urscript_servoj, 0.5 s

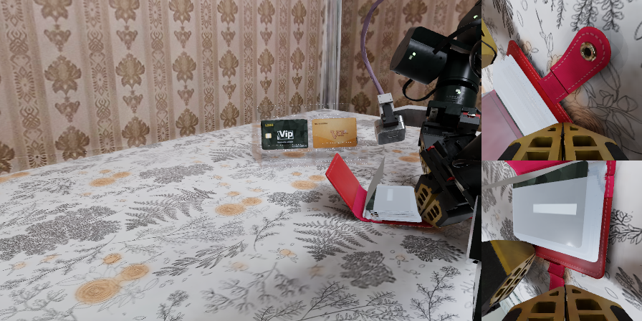R joints 41 97 45 -16 -36 26, 185 -21 41, -15 64 -75, 30 -69 -65, 0. L joints -73 87 30 -6 -30 46, 160 55 20, 58 -23 -78, -72 30 -63, 0. Camera -8 536 228, 69 -65 -30, -69 -73 0
servoj([0.7071, 1.6871, 0.7834, -0.2837, -0.6287, 0.4618]) # right
rq_move(255) # right
servoj([-1.2810, 1.5176, 0.5190, -0.1092, -0.5152, 0.8091]) # left
rq_move(255) # left

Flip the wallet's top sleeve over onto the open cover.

servoj([0.7053, 1.7686, 0.8622, -0.2504, -0.6004, 0.4668]) # right
servoj([-1.2733, 1.5482, 0.5007, -0.0828, -0.5012, 0.8085]) # left
